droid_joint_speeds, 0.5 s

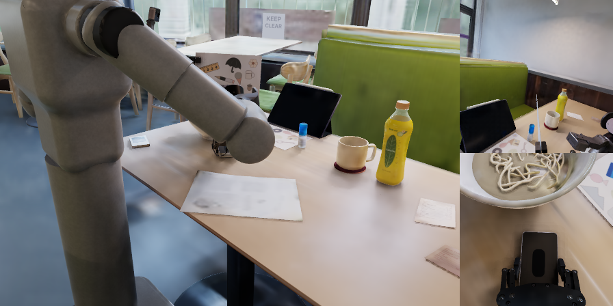R joints 41 37 -66 -97 49 45 2, 440 -3 23, 36 54 -76, 83 -55 0, 61. L joints 2 31 -9 -111 -41 30 -45, 460 173 272, 63 -78 -2, -76 -62 20, 2. Camera -290 -893 511, 58 70 -40, 77 -64 0

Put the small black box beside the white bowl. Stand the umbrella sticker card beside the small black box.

[0.02, 0.01, 0.04, -0.07, 0.04, 0.08, -0.02, 0.00, 0.00, 0.00, 0.00, 0.00, 0.00, 0.00, 0.00, 1.00]
